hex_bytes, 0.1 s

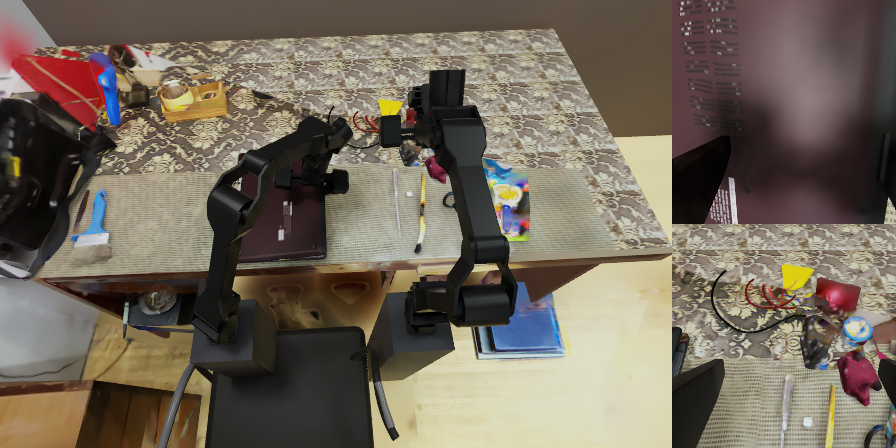R 172 584 555, -5 67 74, 100 1 6, 86. L -83 801 531, -23 97 8, 97 22 4, 79. Camera 845, -1 88 48, 100 1 0

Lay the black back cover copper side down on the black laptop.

8008008008008008000008037E98007A38147F311A
